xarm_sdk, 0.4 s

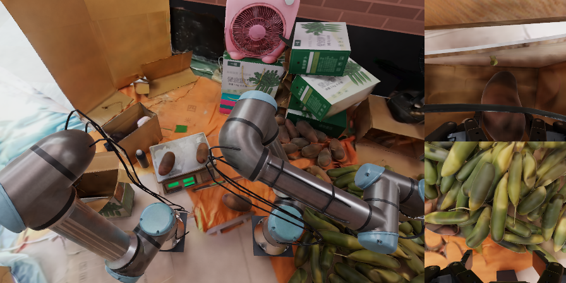R 22 -509 386, 0 0 -100, -100 9 0, 84. L 143 714 172, 1 -7 -100, -18 98 -7, 58. Camera -195 43 1211, 54 0 -84, 4 -100 2
right.set_servo_cartesian([21.6, -509.1, 385.8, -179.8, -0.1, -95.0])
right.set_gripper_position(820)
left.set_servo_cartesian([143.4, 714.4, 172.1, -176.1, -0.3, -169.8])
left.set_gripper_position(568)

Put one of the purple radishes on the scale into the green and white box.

right.set_servo_cartesian([21.6, -509.1, 385.6, -179.8, 0.0, -95.0])
right.set_gripper_position(822)
left.set_servo_cartesian([143.5, 715.4, 158.1, -176.2, -0.2, -169.8])
left.set_gripper_position(177)
